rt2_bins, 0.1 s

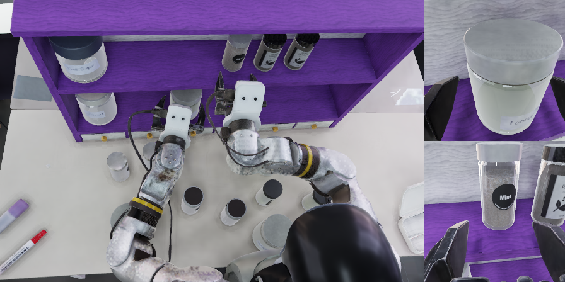R 388 30 275, 99 -8 -12, -8 -100 1, 56. L 423 119 121, 95 -25 -19, -26 -97 -1, 81. Camera 13 201 859, 38 -17 -91, -12 -98 13

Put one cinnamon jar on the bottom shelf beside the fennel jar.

0 121 127 123 127 125 133 79 126 129 129 128 128 128 0
